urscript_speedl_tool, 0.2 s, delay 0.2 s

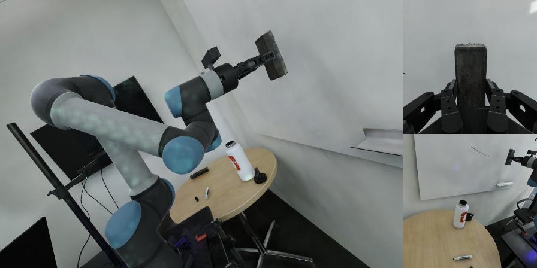R 201 8 585, 97 7 23, 23 -4 -97, 42. Camera 546, -10 18 98, 87 50 0

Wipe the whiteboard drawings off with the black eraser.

speedl(in_tool([-0.106, -0.049, -0.112, 0.16, -0.06, 0.06]), a=5)
rq_move(247)
